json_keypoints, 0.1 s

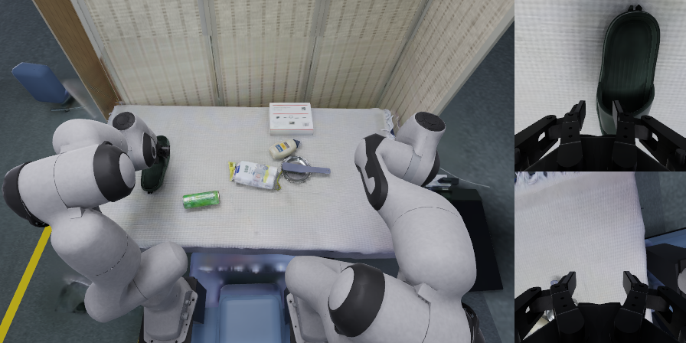R 322 -441 273, 2 1 -100, -98 21 -1, 60. L 518 354 114, 24 -1 -97, -4 100 -2, 36. Camera -130 -46 1131, 50 0 -87, 1 -100 1
{"right": {"points": [319.8, -442.1, 393.0, 361.0, -449.2, 273.7, 282.7, -432.5, 272.5]}, "left": {"points": [489.4, 356.1, 230.3, 517.4, 382.2, 113.2, 519.6, 326.5, 114.6]}}

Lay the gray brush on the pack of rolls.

{"right": {"points": [375.8, -389.6, 346.0, 416.5, -391.0, 226.3, 337.8, -377.0, 226.0]}, "left": {"points": [468.9, 353.1, 243.1, 496.5, 381.9, 126.6, 498.8, 326.3, 126.7]}}
